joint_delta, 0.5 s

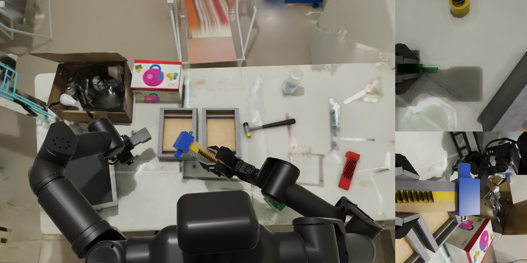R joints -5 -44 42 -133 -29 40 2, 330 -2 187, 46 70 -54, 85 -52 5, 50. L joints 87 138 36 -90 77 34 -6, 372 322 19, 0 0 -100, -85 -53 0, 14. Camera 36 23 1308, 33 0 -94, -3 -100 -1

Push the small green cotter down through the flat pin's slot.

R500500500500500500500459 L425464495426504548498486
